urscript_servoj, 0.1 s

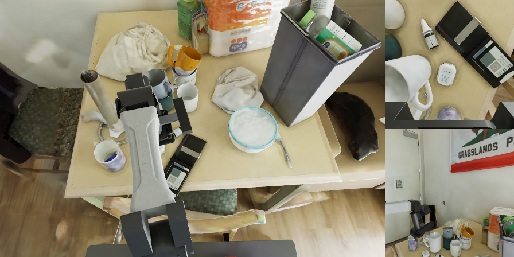R joints 12 130 127 -77 5 87, 460 124 145, 19 -5 -98, -95 -25 -17, 38. Camera 149 -9 788, 48 -2 -88, -4 -100 0
servoj([0.2018, 2.2635, 2.2114, -1.3490, 0.0879, 1.5178])
rq_move(123)

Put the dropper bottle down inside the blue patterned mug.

servoj([0.1050, 2.3124, 2.2796, -1.3189, 0.1877, 1.1927])
rq_move(110)
